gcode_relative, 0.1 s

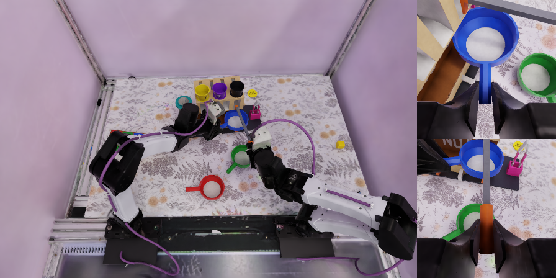R 250 -129 168, 92 21 -32, 26 -96 13, 18. L 367 -13 121, 47 -79 -41, -86 -51 0, 16. Camera -180 15 967, 50 2 -86, 0 -100 -2

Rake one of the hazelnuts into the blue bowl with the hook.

T1 G91 G1 X1.1 Y0.8 Z0.0 A-0.1 B0.1 C0.1 S0.0
T2 G91 G1 X0.0 Y0.0 Z0.0 A0.0 B0.0 C0.0 S0.0
